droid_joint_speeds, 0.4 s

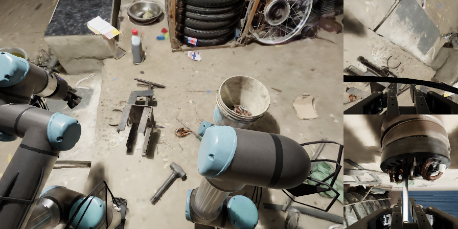R joints 80 -84 147 -139 -161 106, 267 -452 135, -26 -91 -31, 96 -27 -1, 19. L joints 73 -126 111 -103 -82 38, 377 342 437, 49 -1 -87, 70 60 39, 30. Camera -88 -15 989, 56 -1 -83, -1 -100 1

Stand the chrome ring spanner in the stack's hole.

[0.00, 0.03, 0.01, -0.03, 0.00, 0.01, 1.00, 0.00, 0.00, 0.00, 0.00, 0.00, 0.00, 0.66]
